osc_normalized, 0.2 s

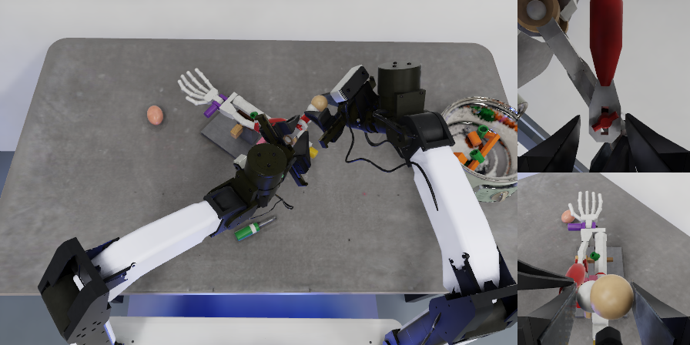R 435 -116 308, 52 65 -56, 78 -62 2, 41. L 407 -88 280, 85 -48 -22, 47 51 72, 36. Camera -1 4 928, 43 -2 -90, 0 -100 2

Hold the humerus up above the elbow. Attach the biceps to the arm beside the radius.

[0.000, 0.000, 0.000, 0.000, 0.000, 0.000, 1.00, 0.002, 0.001, -0.003, 0.001, -0.001, 0.005, 0.17]
